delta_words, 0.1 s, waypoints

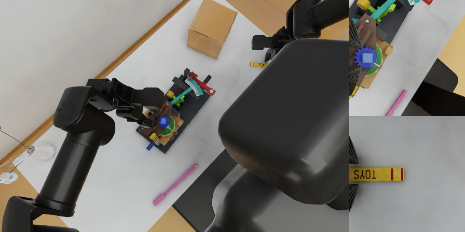R 418 1036 449, 0 100 0, 6 0 100, 29. L -60 790 155, 45 89 -9, -16 -2 -99, 27. Camera 1049, 0 98 20, 100 0 0

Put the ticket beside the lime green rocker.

R right 2 up 2 away 3 tipaway 0 close 24 L up 1 tipaway 0 close 1
